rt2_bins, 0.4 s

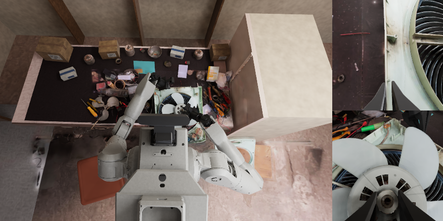R 386 -126 166, 52 67 -53, 79 -61 1, 27. L 597 -25 98, 4 -58 -81, -100 -5 -1, 8. Camera -5 -7 1304, 32 0 -95, 2 -100 1

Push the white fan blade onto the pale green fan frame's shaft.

0 129 129 123 128 128 128 255 128 128 128 128 128 128 255
